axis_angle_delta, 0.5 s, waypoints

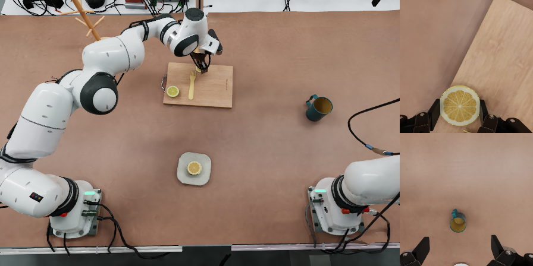R 520 -567 476, -6 2 -100, 2 -100 -2, 88. L 626 6 29, 7 -8 -99, -93 -35 -4, 57. Camera -108 18 1029, 36 0 -93, -1 -100 0

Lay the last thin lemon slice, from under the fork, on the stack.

right gripper: 8.8
left position: -7.0 0.9 5.1; rotation: -0.26 -0.94 -0.21 1.5; gripper: 4.5
